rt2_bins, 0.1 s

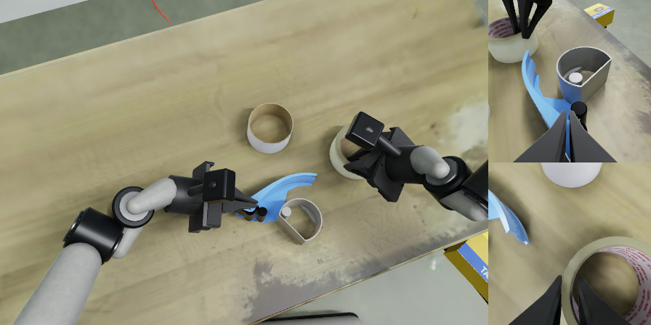R 465 -58 49, 30 50 -81, 85 -52 0, 13. L 403 123 64, -7 -91 -40, -99 10 -4, 3. Camera 252 166 726, 32 -5 -95, -7 -100 4

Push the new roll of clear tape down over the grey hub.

0 128 128 128 128 128 128 255 128 128 128 129 128 128 248
